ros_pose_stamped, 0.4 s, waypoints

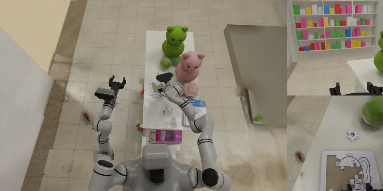R 555 -56 33, 46 9 -88, 29 -96 5, 33. L 527 234 211, 96 -12 -26, -13 -99 -2, 62. Camera 23 60 1119, 40 2 -92, 4 -100 0
right_pose: {position: {x: 0.5547, y: -0.0556, z: 0.0333}, orientation: {x: -0.959, y: -0.147, z: -0.242, w: 0.012}}
right_gripper: {position: 0.0329}
left_pose: {position: {x: 0.5273, y: 0.2343, z: 0.2105}, orientation: {x: 0.790, y: -0.058, z: 0.609, w: 0.034}}
left_gripper: {position: 0.0620}

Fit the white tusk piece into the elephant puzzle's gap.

right_pose: {position: {x: 0.5347, y: -0.0645, z: 0.0481}, orientation: {x: -0.959, y: -0.145, z: -0.243, w: 0.013}}
right_gripper: {position: 0.0326}
